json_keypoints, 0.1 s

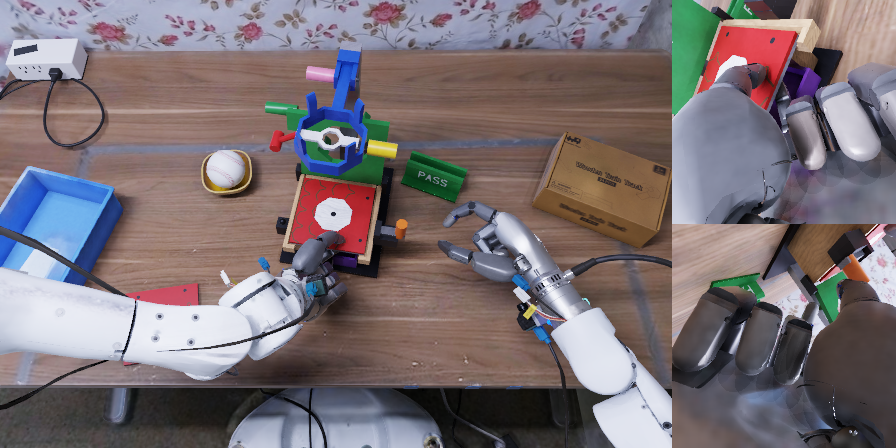R 502 -184 129, 29 85 -44, -93 35 6, 26, tips -46 -143 234, -44 -177 234, -19 -143 134, -1 -140 129, 18 -149 122. L 518 -17 87, 66 -74 -15, -18 4 -98, 5, tips -52 157 220, -52 171 222, -29 149 127, -8 150 123, 8 157 114. Camera 149 -4 863, 46 -1 -89, -4 -100 -1
{"right": {"points": [466.9, -285.6, 182.3, 523.3, -191.8, 128.1, 480.9, -175.7, 130.9], "thumb": [-46.3, -142.6, 234.1], "index": [-43.9, -177.3, 233.9], "middle": [-18.9, -142.6, 133.7], "ring": [-1.1, -140.2, 128.7], "little": [18.4, -148.8, 122.4]}, "left": {"points": [439.2, 71.5, 106.0, 515.8, -16.4, 75.0, 520.3, -17.5, 100.0], "thumb": [-52.3, 157.5, 220.3], "index": [-52.4, 170.9, 221.7], "middle": [-29.0, 149.2, 126.9], "ring": [-8.3, 150.1, 122.8], "little": [8.4, 157.3, 113.6]}}

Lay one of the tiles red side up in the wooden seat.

{"right": {"points": [470.1, -273.4, 181.6, 518.8, -176.6, 128.0, 492.0, -166.4, 129.7], "thumb": [-44.1, -147.2, 232.3], "index": [-42.4, -173.1, 232.4]}, "left": {"points": [439.1, 71.5, 105.9, 514.8, -16.2, 69.6, 521.3, -17.8, 105.3], "thumb": [-52.7, 156.6, 220.9]}}
